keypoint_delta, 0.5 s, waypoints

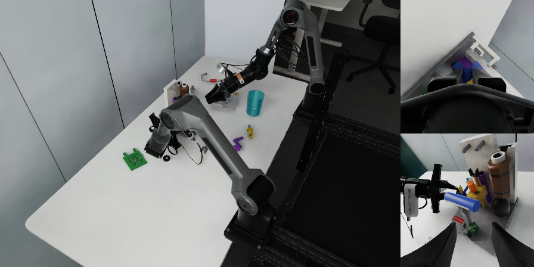R 38 736 988, -86 46 -24, -8 35 93, 45. L -122 799 900, 10 36 93, -62 -70 34, 16. Camera 851, 0 69 73, 100 0 0

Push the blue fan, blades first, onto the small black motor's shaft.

R500500500500501504500498496 L500502509517508494497486504
